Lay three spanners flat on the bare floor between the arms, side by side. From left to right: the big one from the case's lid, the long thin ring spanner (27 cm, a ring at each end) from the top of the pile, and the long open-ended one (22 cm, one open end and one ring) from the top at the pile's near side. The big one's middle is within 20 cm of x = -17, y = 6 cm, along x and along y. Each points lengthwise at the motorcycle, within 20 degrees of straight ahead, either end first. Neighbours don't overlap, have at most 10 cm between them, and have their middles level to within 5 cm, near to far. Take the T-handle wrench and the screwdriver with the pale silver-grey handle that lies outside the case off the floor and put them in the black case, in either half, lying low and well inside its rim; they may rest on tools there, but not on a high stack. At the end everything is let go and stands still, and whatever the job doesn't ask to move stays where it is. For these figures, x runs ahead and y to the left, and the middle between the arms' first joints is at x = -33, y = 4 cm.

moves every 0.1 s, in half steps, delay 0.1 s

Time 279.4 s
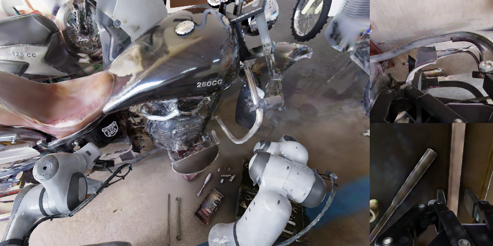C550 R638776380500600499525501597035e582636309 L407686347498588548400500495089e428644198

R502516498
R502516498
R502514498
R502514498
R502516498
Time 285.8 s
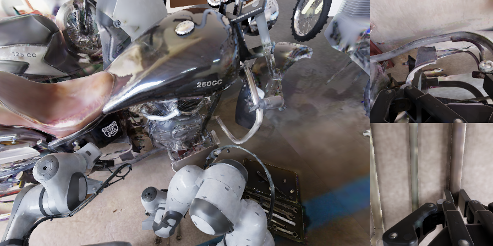C550 R464784314500600498400500495016e528627294 L407686347498588548400500495089e428644198

R494500506
R494500506
R494500506
R494500506
R494500506
R494500504
R496500502
hold
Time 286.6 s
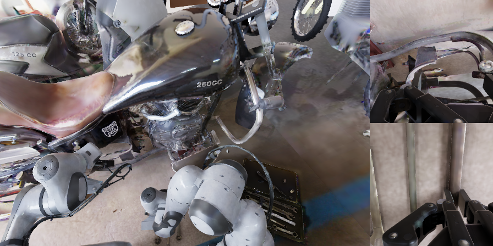C550 R463784314500600500400500496016e527627294 L407686347498588548400500495089e428644198

hold
hold
hold
R502498500500498500514
R502498500500498500512
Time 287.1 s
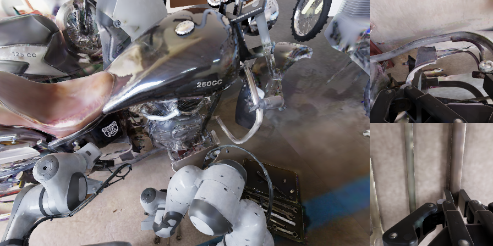C550 R463784314500600500400500496016e527627293 L407686347498588548400500495089e428644198

R502498500500498500512
hold
R504486498
R504474498
R512454503
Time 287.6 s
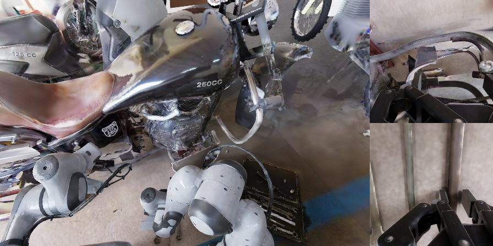C550 R462783315500600500400500496029e528627293 L407686347498588548400500495089e428644198

R526434508500500498500
R563430520500504496500
R598434528500508494500
R636452539502514496500
R660466544502518498500
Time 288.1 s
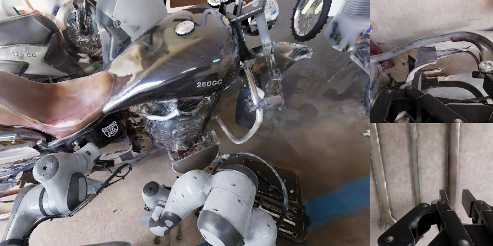C550 R466775318497600499400497501029e533622285 L407686347498588548400500495089e428644198

R673480547504524504500
R675486551505530512500
R675490555507534518500
R671492555509536523500
R663492554510536525500
